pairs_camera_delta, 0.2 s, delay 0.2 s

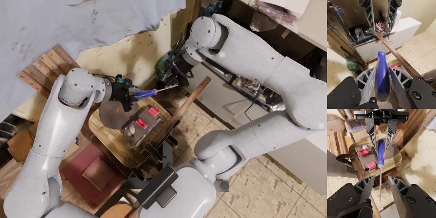R 8 -100 711, -51 44 74, -32 -90 31, 31. L -88 -53 731, 67 1 74, 33 89 -31, 30. Camera 1038, 0 -33 -94

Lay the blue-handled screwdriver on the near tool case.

R: position x=-18 y=+21 z=+36 rotation rx=-0.4 ry=-0.1 rz=-0.4 grip=-5 | L: position x=+0 y=+0 z=+0 rotation rx=-0.1 ry=+0.0 rz=+0.0 grip=-30
